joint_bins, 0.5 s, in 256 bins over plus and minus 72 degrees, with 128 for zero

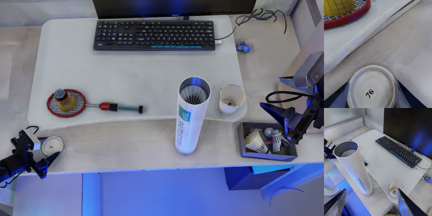R joints -17 71 105 -81 -54 -42, 269 -223 418, 59 66 -47, 73 -68 -2, 70. L joints 39 106 45 -16 63 79, 323 353 14, 59 -65 -47, -74 -68 1, 66. Camera 14 5 909, 43 -2 -90, -5 -100 -1

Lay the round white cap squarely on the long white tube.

128 128 128 128 128 128 205 115 84 126 88 128 126 71
